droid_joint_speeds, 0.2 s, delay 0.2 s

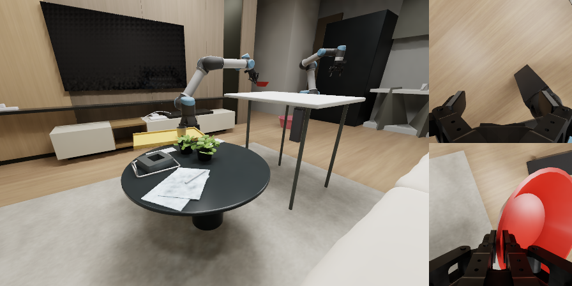R joints -92 -54 53 -118 -98 -75, -70 3 809, 15 47 -87, 29 82 50, 7. L joints -204 -113 97 -72 -90 17, 331 850 876, -3 1 -100, -65 -76 1, 85. Camera 1373 -1480 838, -79 51 -34, 55 84 0

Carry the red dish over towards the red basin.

[0.06, 0.49, 0.04, -0.55, 0.04, -0.06, 1.00, 0.00, 0.00, 0.00, 0.00, 0.00, 0.00, 0.00]
